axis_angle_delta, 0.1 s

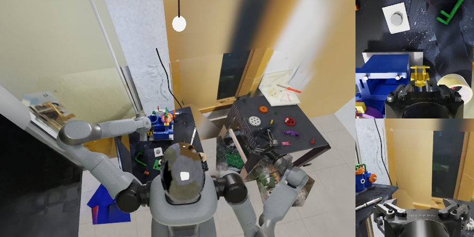R 305 -469 218, 90 35 -24, 37 -93 4, 102. L 483 185 99, 38 -2 -93, 6 100 0, 24. Camera -173 16 1247, 54 -3 -84, -8 -100 -2

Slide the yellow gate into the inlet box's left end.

left position: 0.2 -0.6 0.1; rotation: -0.27 0.21 0.94 0.1; gripper: 0.7
